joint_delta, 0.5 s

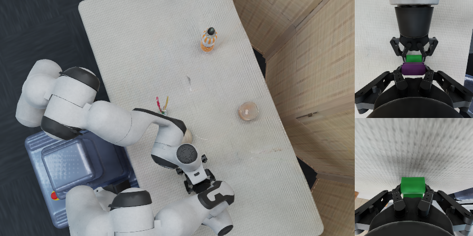R joints -9 26 -8 -133 55 121 -23, 432 -251 25, -7 70 -71, -100 -9 0, 60. L joints -40 27 -7 -117 -9 153 1, 432 -226 92, 3 -21 -98, -100 -10 -1, 59. Camera 393 -141 1495, 4 10 -99, 93 -37 0

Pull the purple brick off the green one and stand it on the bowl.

R501503500499498503501460 L503475499487497478500460
